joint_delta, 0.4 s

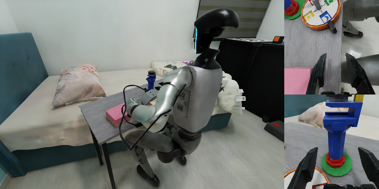R joints -38 -67 83 -22 45 -26 -43, 299 -59 188, 90 43 -4, 43 -90 0, 75. L joints 21 55 -4 -20 -8 -17 -54, 160 144 148, 25 -73 -64, -96 -7 -29, 36. Camera -272 501 563, 70 -51 -49, -59 -81 0

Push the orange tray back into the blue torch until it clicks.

R500500500500500500500501 L524436466467473585560501
